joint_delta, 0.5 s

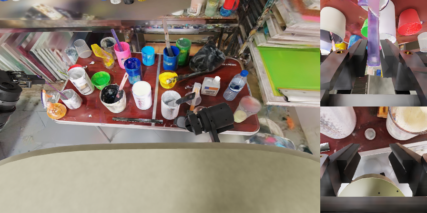R joints -96 115 57 -111 -41 96 31, 412 -124 105, 40 -10 -91, -24 -97 0, 41. L joints -140 -78 37 -77 -18 120 -101, 577 551 246, 50 -54 -67, 69 72 -7, 16. Torso joints 143. Base. Head 0 60. Camera 119 -2 785, 50 0 -87, -1 -100 -1

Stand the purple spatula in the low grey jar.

R500500500500500500500501 L512507493507494494510484 B500500500
